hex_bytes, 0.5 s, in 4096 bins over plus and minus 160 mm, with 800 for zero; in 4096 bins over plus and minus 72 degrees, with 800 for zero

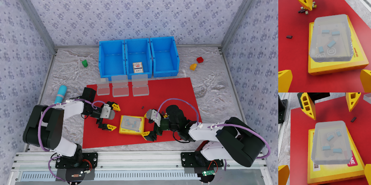R 23 879 324, -90 42 13, 19 10 98, 93. L -126 893 366, 85 52 -8, -18 15 -97, 87. Camera 950, -1 86 50, 100 1 0

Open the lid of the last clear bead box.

7FA7EB8378127FE7F50077EB8118197F57FF80C10E
